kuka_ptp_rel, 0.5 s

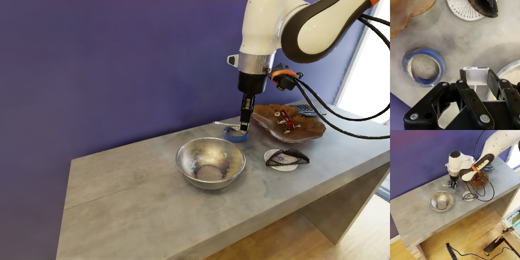R joints 21 31 15 -110 -15 142 5, 520 362 120, 4 0 -100, -67 74 -2, 37. Camera 145 751 425, 74 -41 -53, -50 -87 -2

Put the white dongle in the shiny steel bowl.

PTP_REL {A1 9.46, A2 6.59, A3 -0.52, A4 9.65, A5 -1.08, A6 -3.44, A7 8.33}
GRIP(0.3)
